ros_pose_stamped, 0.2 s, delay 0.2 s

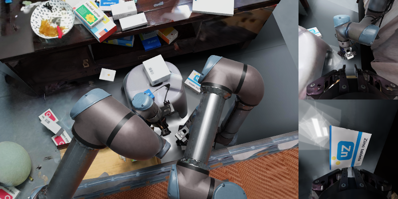R 318 -232 28, -28 43 -86, -95 2 32, 14. L 358 -158 280, -25 -32 -91, -96 -3 27, 32. Camera 67 2 1695, 31 -8 -95, -24 -97 0
right_pose: {position: {x: 0.3182, y: -0.2319, z: 0.0280}, orientation: {x: -0.649, y: 0.712, z: 0.263, w: 0.040}}
right_gripper: {position: 0.0136}
left_pose: {position: {x: 0.3577, y: -0.1582, z: 0.2805}, orientation: {x: 0.718, y: -0.664, z: 0.018, w: 0.208}}
left_gripper: {position: 0.0324}

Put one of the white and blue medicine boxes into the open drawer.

right_pose: {position: {x: 0.3141, y: -0.2627, z: 0.0296}, orientation: {x: -0.673, y: 0.683, z: 0.283, w: 0.032}}
right_gripper: {position: 0.0139}
left_pose: {position: {x: 0.3539, y: -0.1849, z: 0.2569}, orientation: {x: 0.718, y: -0.665, z: 0.018, w: 0.207}}
left_gripper: {position: 0.0317}
